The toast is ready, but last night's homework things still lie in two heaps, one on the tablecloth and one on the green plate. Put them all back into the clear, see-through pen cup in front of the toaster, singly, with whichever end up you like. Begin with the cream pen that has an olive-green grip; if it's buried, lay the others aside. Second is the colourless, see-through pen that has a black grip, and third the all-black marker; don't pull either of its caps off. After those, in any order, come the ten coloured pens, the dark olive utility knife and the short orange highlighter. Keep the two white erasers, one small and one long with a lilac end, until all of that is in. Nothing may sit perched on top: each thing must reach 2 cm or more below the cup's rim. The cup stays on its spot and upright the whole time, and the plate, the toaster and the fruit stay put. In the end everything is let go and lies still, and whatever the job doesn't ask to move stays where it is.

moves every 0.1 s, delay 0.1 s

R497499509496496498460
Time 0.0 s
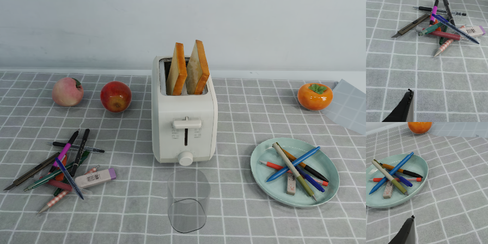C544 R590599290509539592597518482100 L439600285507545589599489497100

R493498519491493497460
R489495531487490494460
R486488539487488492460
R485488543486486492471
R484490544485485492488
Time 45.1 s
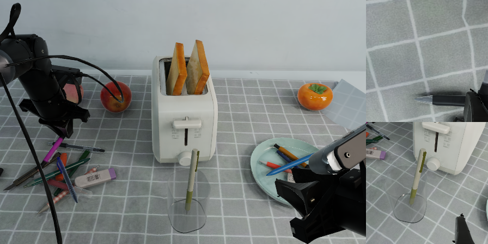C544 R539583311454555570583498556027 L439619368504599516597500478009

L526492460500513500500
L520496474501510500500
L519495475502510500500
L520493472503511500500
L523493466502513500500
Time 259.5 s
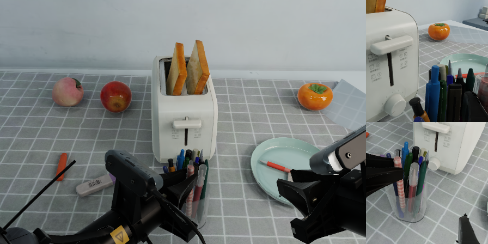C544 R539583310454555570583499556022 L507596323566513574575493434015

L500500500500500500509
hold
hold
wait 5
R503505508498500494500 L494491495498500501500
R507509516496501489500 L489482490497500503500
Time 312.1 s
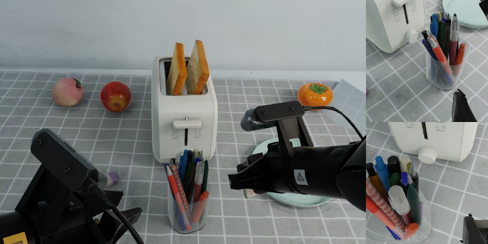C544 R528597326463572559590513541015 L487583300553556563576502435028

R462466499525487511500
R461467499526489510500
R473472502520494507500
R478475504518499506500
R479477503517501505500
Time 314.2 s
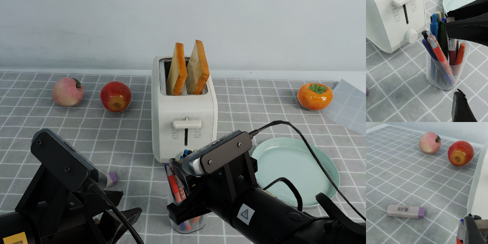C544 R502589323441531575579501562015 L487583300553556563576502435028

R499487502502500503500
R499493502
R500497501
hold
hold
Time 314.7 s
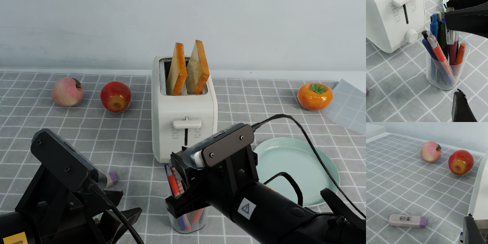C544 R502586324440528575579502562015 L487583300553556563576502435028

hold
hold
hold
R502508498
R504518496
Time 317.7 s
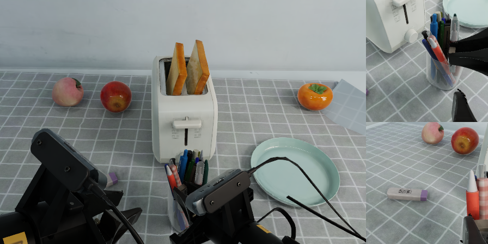C544 R503603320440528575578502562015 L487583300553556563576502435028

hold
R500499500500500500514
R500499500500500500513
R500500500500500500508
hold
hold
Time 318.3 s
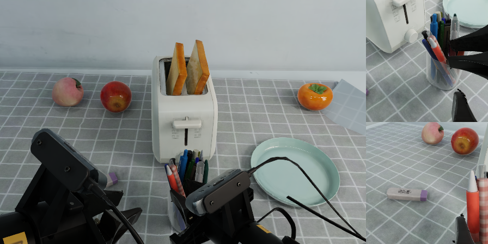C544 R503602320440528575578501562027 L487583300553556563576502435028

hold
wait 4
R504489495498500499500 L496505507498500505512
R509478490497500497500 L492509513496499511512
R516470486495500495500 L489514517494500515505
R522468484494500493500 L487519518493499517500
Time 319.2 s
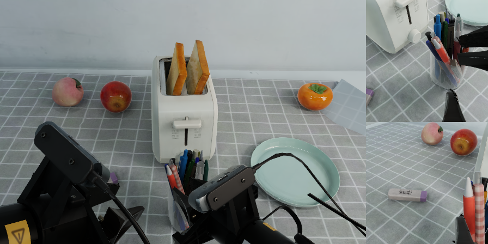C544 R505598319440530574578501562027 L486583302550559563575505435039

R522473485494500493500 L488519516493500516500
R529482487492499494500 L489518516492500515500
R536488489491497494500 L488517516492500515500
R542490490491496494500 L487518517492501515500
R529494493494497495500 L490514511494500511500
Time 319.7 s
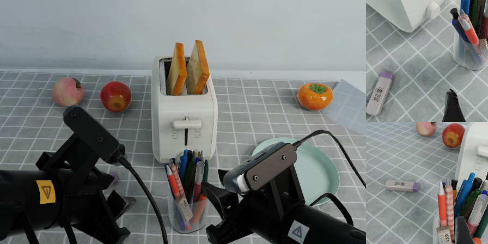C544 R516588314442541571578501563027 L482589309537574556574514434039

R529495493494500495500 L490514511494501511500
R534493493494503494500 L489515513492502512500
R542491493493505494500 L487517516491502514500
R541492492493506494500 L485520519488503516500
R540492492494507494500 L483523521486504517500
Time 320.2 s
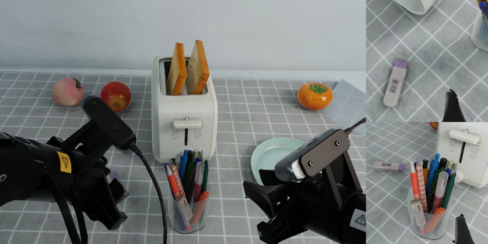C544 R530585311447551568579501561027 L478593315526584549570519431039

R526494494496505495500 L481525523484505518500
R514495497498503496500 L480525523482506518500
R505495500 L480525523481507516500
R502492502 L480524521481508515500
R501491502 L485518513486506510500
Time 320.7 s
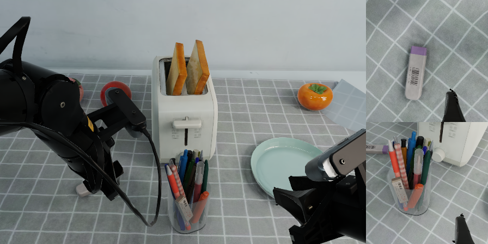C544 R539586309453558567582500557027 L472601326509596528560518422039

R500491502 L487516510487505508500
R500493502 L488514509487505507500
R500496501 L487514510487504507500
L489513507489504506500
L490512504490503505500
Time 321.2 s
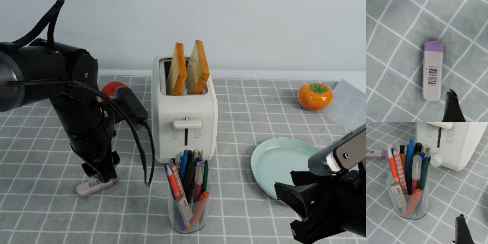C544 R539584310453557568582499557027 L468606333501599513553511416039

L491510503491503504500
L491509503492503504500
L491509502492503503500
L492509502492503503500
L492509502493502503500
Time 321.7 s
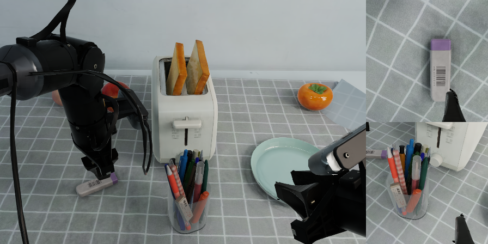C544 R539584310454557568582499557027 L466609336497600505550506413039

L493507500494501502500
L494505498496501502500
L495504496496500501500
L495504496497500501500
L496504496497500501500
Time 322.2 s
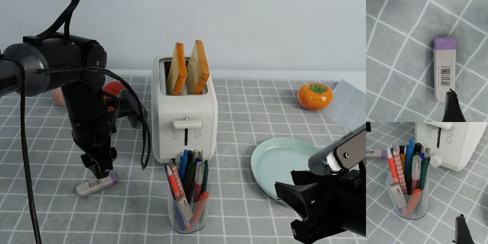C544 R539584310454557568582499557027 L466610337496600502548504413039

L496504497497500501500
L496504497
L497502498
hold
hold
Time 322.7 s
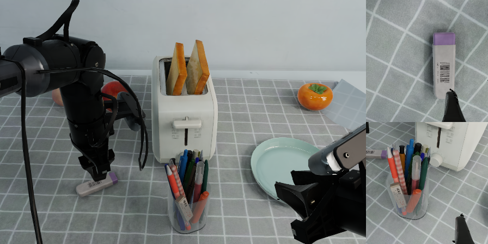C544 R539584310454557568582499557027 L464610336495600499548502413039

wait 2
L502507506
L503514512500498499500
L504524517500497498500
L504527520501496498500
L505521517502497497500
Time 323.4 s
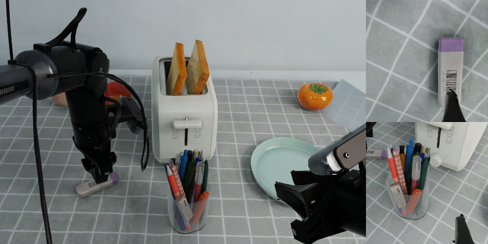C544 R539584310454557568582499557027 L464616338494600497549500413039

L505519512503497497500
L505517509503498497500
L504518507502498498500
L503517503
L502515501
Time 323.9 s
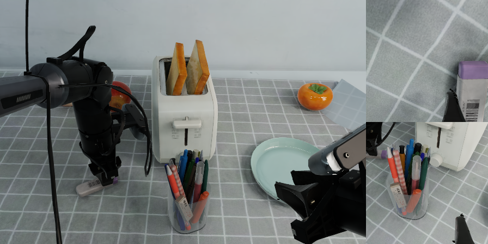C544 R539584310454557568582499557027 L465623342496600498550500414039

L502512500
L502512500
L502512500
L502512500
L502511500
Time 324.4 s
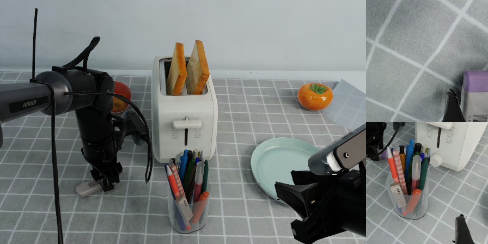C544 R539584310454557568582499557027 L465627342496600498550500414039

L502508500
L502505500
L502503500
L502503500
L502503500
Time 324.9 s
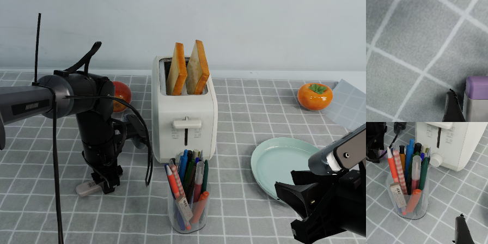C544 R539584310454557568582499557027 L465629342496600498551500414039

L502503500
L502502500
L502502500
L501502500
L500502500
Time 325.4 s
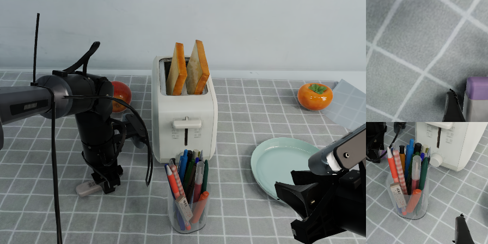C544 R539584310454557568582499557027 L465629343497600498552500415039

L500502500
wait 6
L500501500500500500495
L500501500500500500495
L499501500500500500494
L499501500500500500494
L499501500500501501494
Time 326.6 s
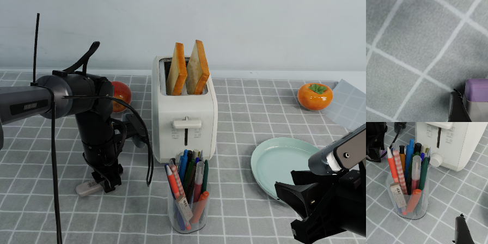C544 R539584310454557568582499557027 L465629343498600499552500415032

L499501500500501501494
L498501500500501501494
L498501500500501501494
L498501500500501501494
L498501500500501501495
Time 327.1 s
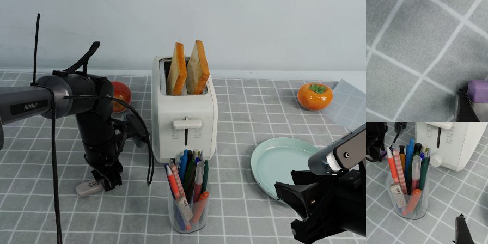C544 R539584310454557568582499557027 L466629343498600499552500415025

L498501500500501501495
L498488500500501501507
L498476500
L500458495503500499500
L503441491508499498500
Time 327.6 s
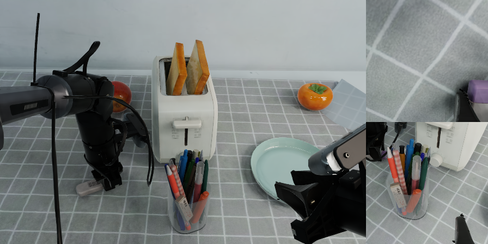C544 R539584310454557568582499557027 L466628343498600499552500415025

L507435483515497495500
L510439475519496493500
L514445473521496491500
L516448476523497490500
L517449478523497488500
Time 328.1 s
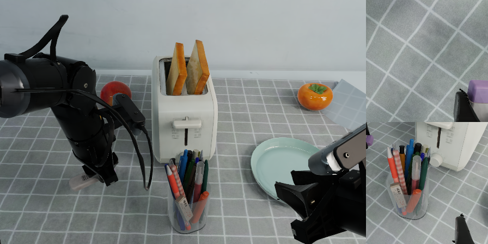C544 R539584310454557568582499557027 L468610334505598518557512419025

L518451479523497487500
L519454481523498485500
L521456482522498485500
L522459484522499484500
L524461486521499483500
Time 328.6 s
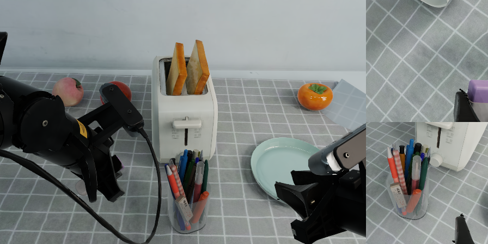C544 R539584310454557568582499557027 L476596325519587545563525426025

L526464489520500481500
L527466491519501480500
L529470493518503479500
L530473495517504478500
L533477498517503478500
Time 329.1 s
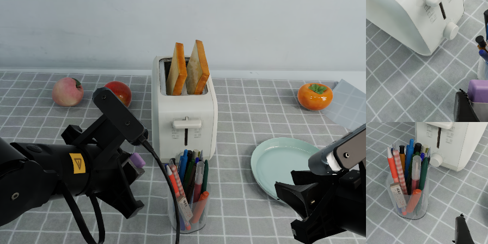C544 R539584310454557568582499557027 L486589321538567564569526432025

L536480501517502478500
L538483504516501478500
L537487506515501479500
L526487505511501484500
L523487504509501485500
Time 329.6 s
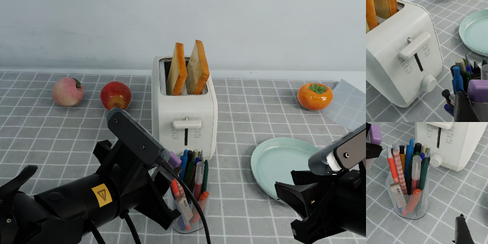C544 R539584310454557568582499557027 L500588322554542573573520434025

L521487502508502486500
L522488501508502486500
L519488501507502488500
L517487501506502490500
L514487501505502491500
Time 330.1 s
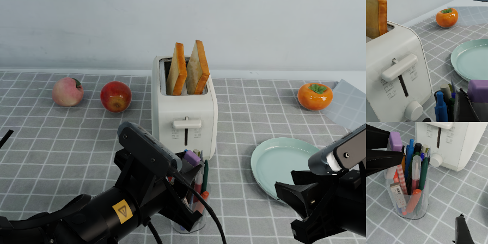C544 R539584310454557568582499557027 L507588323560526575575513435025

L513488501504502492500
L513488501504502492500
L513487500505502492500
L513486500505502492500
L510485500504502494500
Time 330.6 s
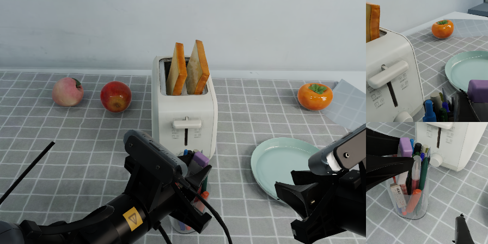C544 R539584310454557568582499557027 L511589324563519575575509435025

L507485501503501496500
L506486501503501497500
L505486501503501497500
L505485501503501497500
L505485500502501498500
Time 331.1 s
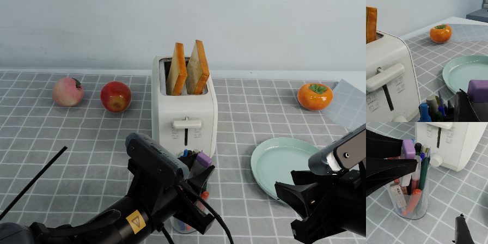C544 R539584310454557568582499557027 L512589324564517575575508435025

L505486500502501498500
L503489500
L501495500
hold
hold
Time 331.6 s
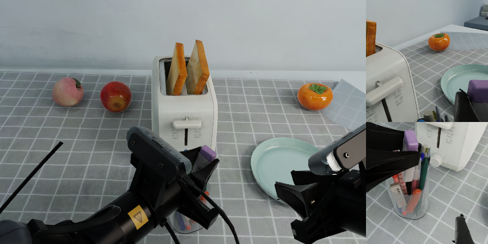C544 R539584310454557568582499557027 L513586324565514575575508434025

hold
hold
hold
L498508500
L497517500
L496522499
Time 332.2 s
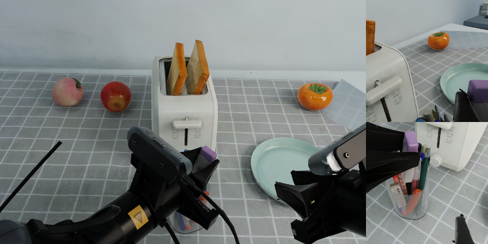C544 R539584310454557568582499557027 L514586324565514575574508434025

L495525498
L495519498
L495516499
L495515499
L495516499
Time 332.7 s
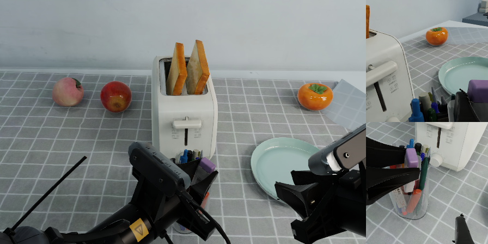C544 R539584310454557568582499557027 L514592323566513574574508433025

L495513500
L495513500
L495514499
L494516499
L494516499
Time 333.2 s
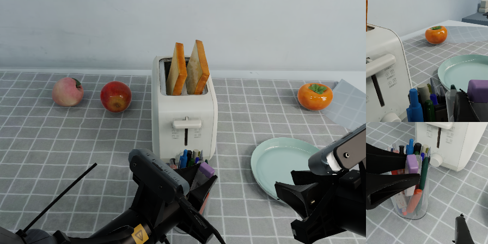C544 R539584310454557568582499557027 L513595323566513574574508433025

L495512499
L495508499
L495507499
L495507499
L496507499
L496507500
